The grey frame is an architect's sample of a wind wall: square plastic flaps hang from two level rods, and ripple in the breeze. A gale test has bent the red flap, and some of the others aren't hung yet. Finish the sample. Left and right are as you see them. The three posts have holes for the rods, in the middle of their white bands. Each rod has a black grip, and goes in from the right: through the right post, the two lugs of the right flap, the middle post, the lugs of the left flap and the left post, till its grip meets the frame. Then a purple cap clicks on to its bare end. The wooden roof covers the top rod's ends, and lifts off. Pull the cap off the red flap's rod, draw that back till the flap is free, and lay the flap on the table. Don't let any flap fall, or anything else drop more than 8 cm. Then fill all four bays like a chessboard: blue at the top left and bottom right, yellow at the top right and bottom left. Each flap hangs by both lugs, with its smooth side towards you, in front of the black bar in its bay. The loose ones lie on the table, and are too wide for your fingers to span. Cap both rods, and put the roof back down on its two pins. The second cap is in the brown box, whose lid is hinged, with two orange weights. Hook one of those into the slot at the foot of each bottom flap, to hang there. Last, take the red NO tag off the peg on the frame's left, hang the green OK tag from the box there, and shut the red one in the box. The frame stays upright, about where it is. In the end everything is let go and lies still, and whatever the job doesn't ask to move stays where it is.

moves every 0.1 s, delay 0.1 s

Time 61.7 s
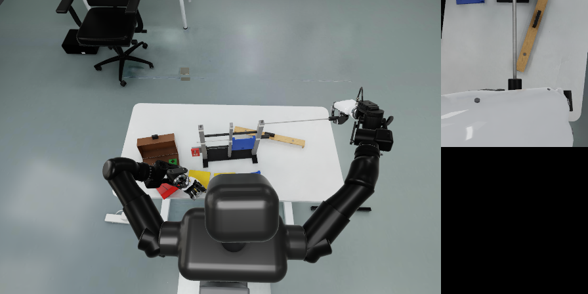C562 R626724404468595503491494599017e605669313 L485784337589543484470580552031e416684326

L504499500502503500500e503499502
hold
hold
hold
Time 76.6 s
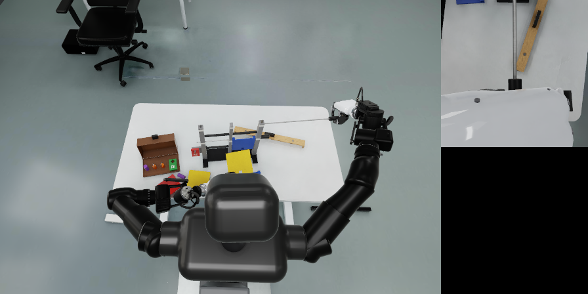C562 R626724404468595503491494599018e605669313 L519750352569470565524595519002e409717315

L522464514503500501500e522463534
L520467511504500503500e523460530
L516470510504500505500e523458525
L513474508504499507500e522456520
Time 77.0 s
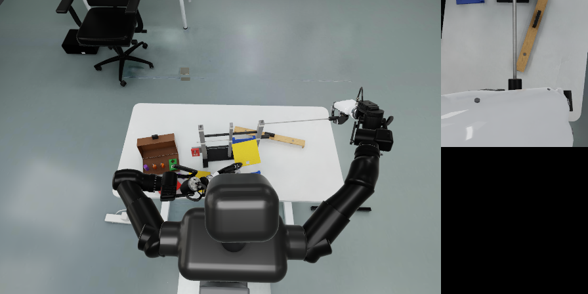C562 R626724404468595503491494599018e605669313 L524741357569472567520596520002e416705325

L510477508505498507500e522457515
L507479507506498507500e521459510
L504481507506498508500e519461506
L502483506505497507500e517465502
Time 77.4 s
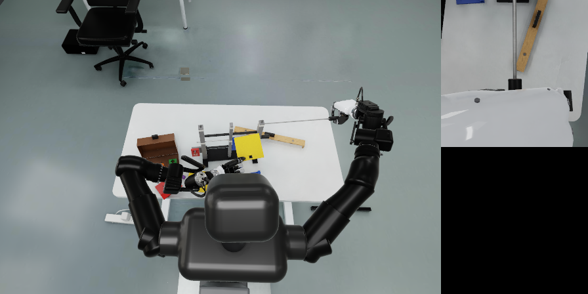C562 R626724404468595503491494599018e605669313 L527734360569477569509597524002e423689331

L500486506505497506500e515470500
L500488504504498505500e512476499
L500491503503498504500e509482498
L500495502502499503500e506489499
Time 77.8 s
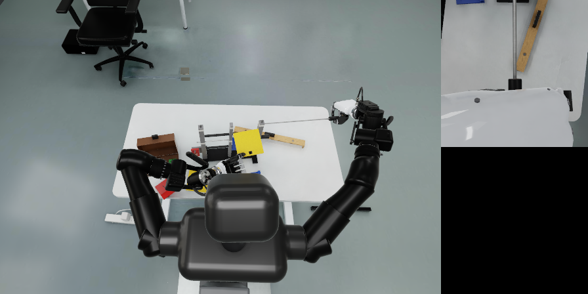C562 R626724404468595503491494599018e605669313 L526729363567479571499596529002e428678331

L500498501e503495500
hold
hold
hold
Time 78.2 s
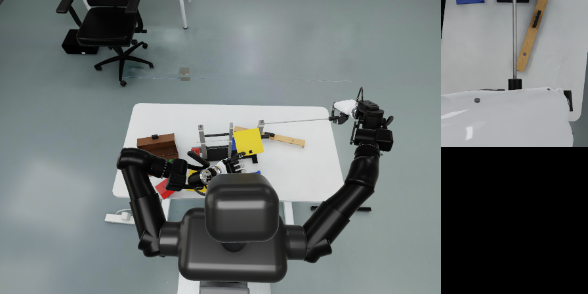C562 R626724404468595503491494599018e605669313 L526728363568480571497595530002e430676331

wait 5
L500501504501500500500
L500502507502500500500
L500501508
L500501506e504491499
L502500505e507490499
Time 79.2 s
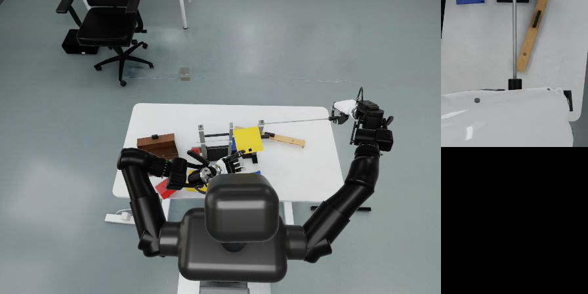C562 R626724404468595503491494599018e605669313 L525729366567479571497595531002e430676331

L507496504
L505499503500502500500
L503500502500503501500
L499499504500504501500
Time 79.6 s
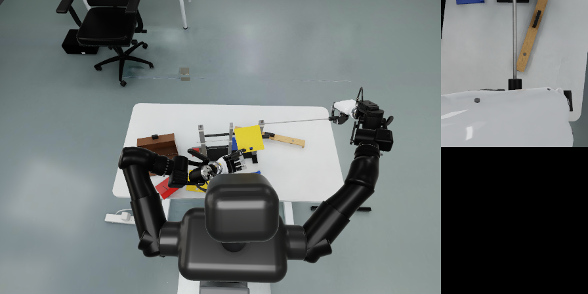C562 R626724404468595503491494599018e605669313 L527729367569479570498595531002e431673331

L497499504500504501500
L496498504501503501500e496492495
L496498504501503501500e498492496
L498496504501503500500
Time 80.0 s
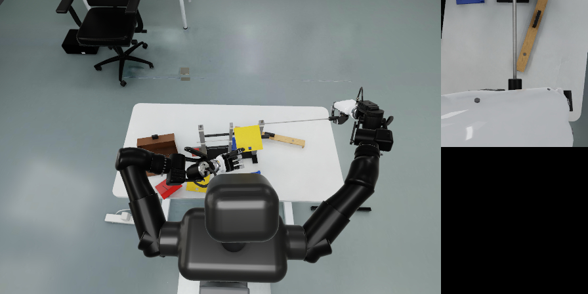C562 R626724404468595503491494599018e605669313 L526729368573481565497595531002e429671329

L497497504500502500500
L498499503
L499499504
L499500504
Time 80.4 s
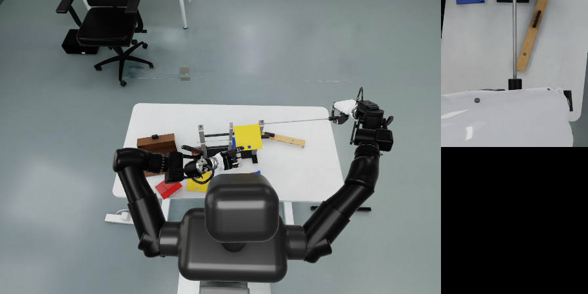C562 R626724404468595503491494599018e605669313 L525729370575481564498595531002e428670328

L499500504
L499500503
L499500503
L499500504
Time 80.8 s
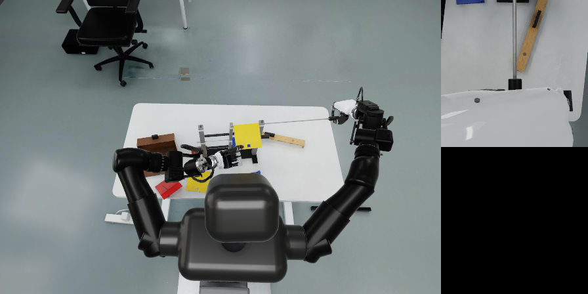C562 R626724404468595503491494599018e605669313 L524729371575481564498595531002e428670328

L499500504
L499500503
hold
hold
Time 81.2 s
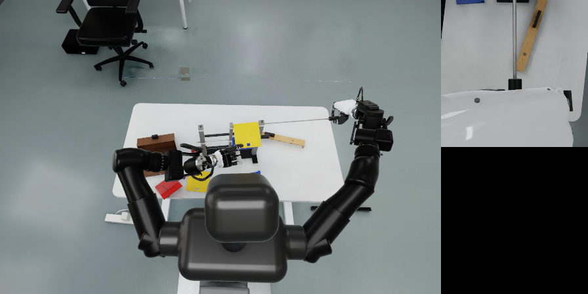C562 R626724404468595503491494599018e605669313 L524728372575481564498595531002e428670328

hold
hold
L500501501500501501500
L499501501499502501500
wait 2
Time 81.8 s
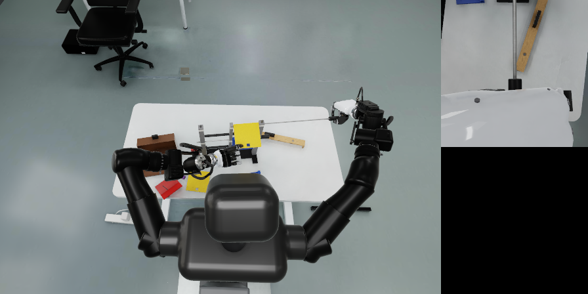C562 R626724404468595503491494599018e605669313 L524729372576482563498595530002e428670328

R496500500
R492500499
R490500499
R490499499
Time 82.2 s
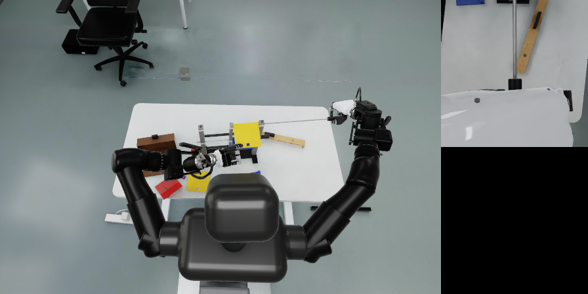C562 R624724403468595503491494599018e605667312 L524729372576482563498595531002e428670328

R488499499
R486499499
R485499499
R485499499
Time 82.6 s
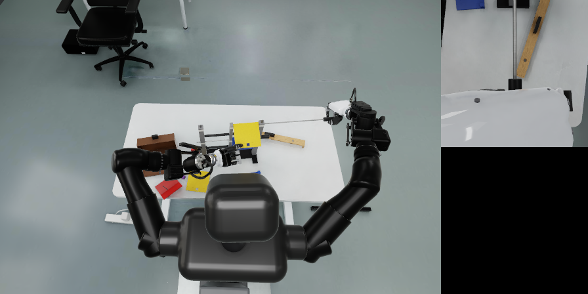C562 R618724403468595503491494599018e605664310 L524729372576482563498595531002e428670328

R485499499
R484499500
R484499500
R483499500
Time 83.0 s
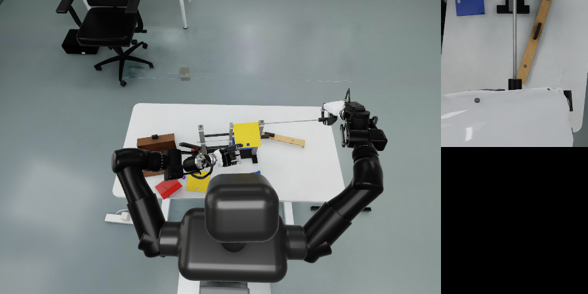C562 R614724402468595503491494599018e605662309 L524729372576482563498595531002e428670328

R487499500
R488499500
R486499500
R483499500
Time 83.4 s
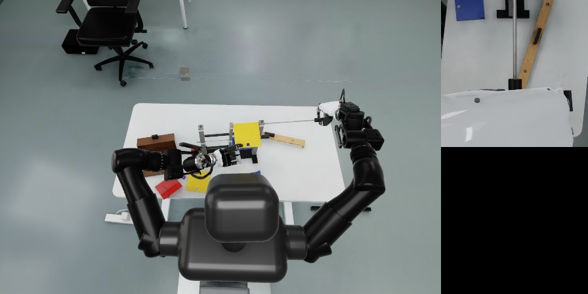C562 R609725402468595503491494599018e604660308 L524729372576482563498595531002e428670328

R484499499
R486499499
R487499500
R488499500
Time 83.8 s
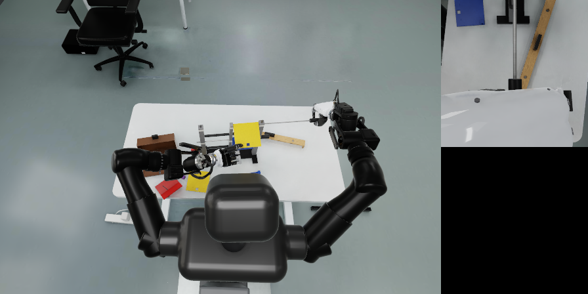C562 R603724401468595503491494599018e603659307 L524729372576482563498595531002e428670328

R490499500
R491499500
R491499500
R491499500
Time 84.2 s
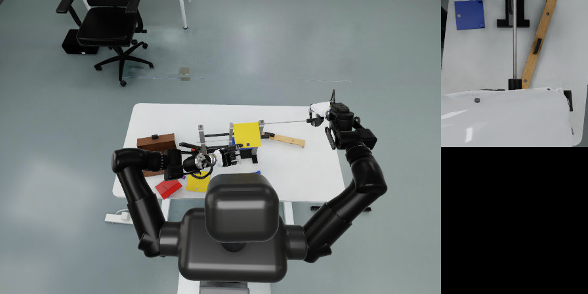C562 R600724401468595503491494599018e602658307 L524729372576482563498595531002e428670328

R492499500
R493500501
R493500501
R493500500
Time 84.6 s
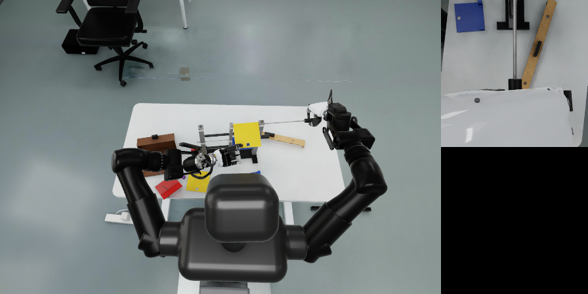C562 R598724401468595503491494599018e602657307 L524729372576482563498595531002e428670328

R494499500
R494499500
R495499500e503502500
R495500500e503502500
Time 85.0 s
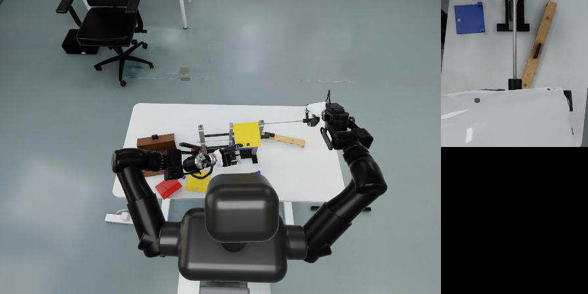C562 R596724401468595503491494599018e601657307 L524729372576482563498595531002e428670328

R497501499
R495501499
R495500500
R494500500
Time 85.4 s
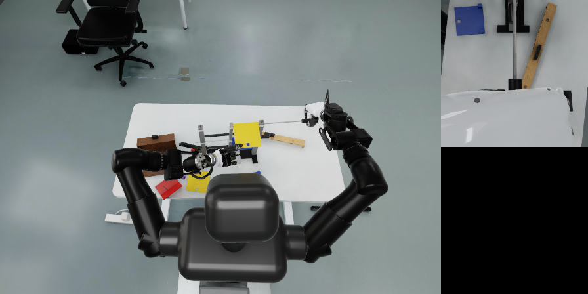C562 R595724401468595503491494599018e602657307 L524729373576482563498595531002e428670328

R494500500
R494500500
R495500500
R497500500
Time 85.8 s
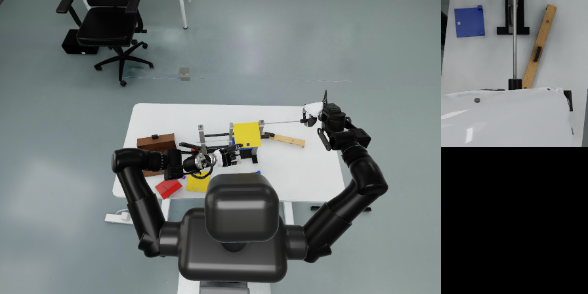C562 R593724400468595503491494599018e602657307 L524729373576482563498595531002e428670328

hold
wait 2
L500506502507500500500
L501512503514500501500
L501510501510500500500
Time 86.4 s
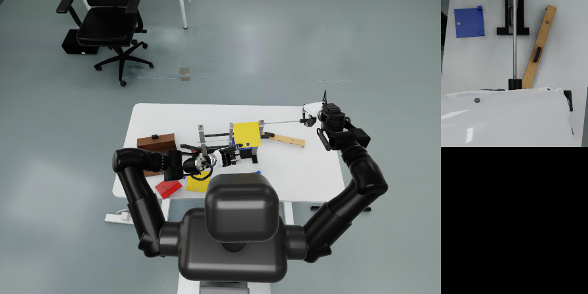C562 R593724401468595503491494599018e602657307 L524730373576477561497593538002e428671329

L501510502510500500500
L500513504514500501500
L501514505516500501500
L501514506516500501500
